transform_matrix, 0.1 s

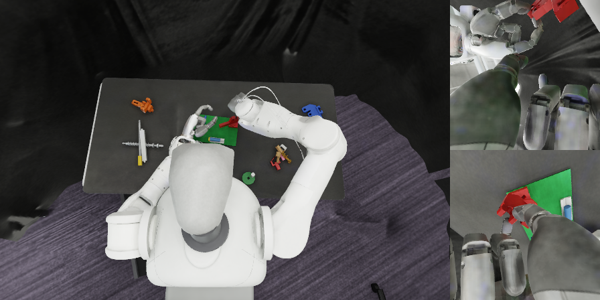R 507 -130 109, 4 -21 -98, -93 -36 4, 10, tips -34 -89 192, -33 -105 191, -17 -77 100, 3 -78 93, 23 -84 83. L 503 -15 129, 40 -91 -4, 91 41 -4, 34, tips -46 73 199, -44 116 198, -20 75 101, 1 77 96, 18 80 85. Camera -9 -42 1240, 30 -2 -95, -2 -100 1
right matrix: 0.356 -0.933 0.044 0.507 -0.909 -0.357 -0.215 -0.130 0.216 0.037 -0.976 0.109; gripper: 0.010; thumb: -0.034 -0.089 0.192; index: -0.033 -0.105 0.191; middle: -0.017 -0.077 0.100; ring: 0.003 -0.078 0.093; little: 0.023 -0.084 0.083
left matrix: -0.052 0.913 0.404 0.503 0.025 0.406 -0.914 -0.015 -0.998 -0.037 -0.044 0.129; gripper: 0.034; thumb: -0.046 0.073 0.199; index: -0.044 0.116 0.198; middle: -0.020 0.075 0.101; ring: 0.001 0.077 0.096; little: 0.018 0.080 0.085

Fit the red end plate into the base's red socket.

right matrix: 0.361 -0.930 0.061 0.510 -0.904 -0.366 -0.222 -0.130 0.229 0.025 -0.973 0.107; gripper: 0.000
left matrix: -0.052 0.913 0.405 0.503 0.025 0.406 -0.913 -0.015 -0.998 -0.038 -0.044 0.129; gripper: 0.036; thumb: -0.046 0.074 0.198; index: -0.044 0.115 0.198
